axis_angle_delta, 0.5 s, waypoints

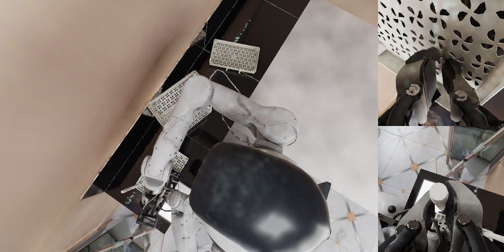R 272 242 291, -15 81 -56, 98 20 2, 10. L 299 177 46, 54 13 -83, -84 1 -54, 3. Camera 210 -18 1196, 8 -16 -98, -91 -42 0

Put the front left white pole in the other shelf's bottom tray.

right position: 0.1 0.0 0.5; rotation: 0.83 0.17 -0.54 0.8; gripper: 0.0
left position: 0.6 -0.2 0.6; rotation: -0.40 -0.88 0.25 1.0
